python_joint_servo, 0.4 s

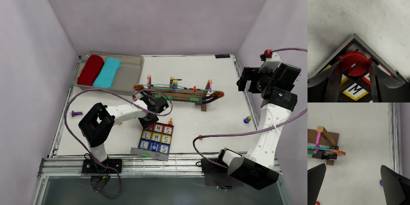R joints -27 63 79 -49 -24 -14, 291 -383 323, 86 1 -51, 1 -100 -1, 82. L joints -52 102 68 -53 -22 -84, 223 70 42, 32 19 -93, 54 -84 1, 39. Camera -172 23 944, 51 2 -86, 0 -100 -2
right.servo_j([-0.476, 1.107, 1.381, -0.861, -0.425, -0.248])
right.gripper.move(0.082)
left.servo_j([-0.911, 1.785, 1.195, -0.924, -0.381, -1.463])
left.gripper.move(0.039)

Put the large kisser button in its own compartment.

left.servo_j([-0.916, 1.804, 1.195, -0.919, -0.379, -1.466])
left.gripper.move(0.029)
